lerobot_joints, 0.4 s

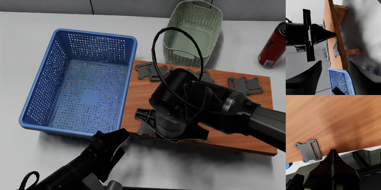R joints 54 103 -75 -6 66 75, 211 -38 131, 9 -4 -100, -30 -95 1, 0. L joints -71 79 -6 -41 -54 104, 175 65 151, 70 -64 -32, -25 20 -95, 57. Camera -2 11 691, 48 2 -88, 5 -100 0
{"right_j1.pos": 53.9, "right_j2.pos": 102.8, "right_j3.pos": -74.9, "right_j4.pos": -6.4, "right_j5.pos": 65.7, "right_j6.pos": 75.1, "right_grip.pos": 0, "left_j1.pos": -71.4, "left_j2.pos": 79.2, "left_j3.pos": -5.7, "left_j4.pos": -41.0, "left_j5.pos": -53.8, "left_j6.pos": 103.8, "left_grip.pos": 57}

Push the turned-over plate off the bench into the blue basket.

{"right_j1.pos": 54.8, "right_j2.pos": 104.0, "right_j3.pos": -77.5, "right_j4.pos": -7.7, "right_j5.pos": 66.2, "right_j6.pos": 76.4, "right_grip.pos": 0, "left_j1.pos": -89.1, "left_j2.pos": 72.2, "left_j3.pos": -7.3, "left_j4.pos": -67.6, "left_j5.pos": -51.3, "left_j6.pos": 95.9, "left_grip.pos": 58}
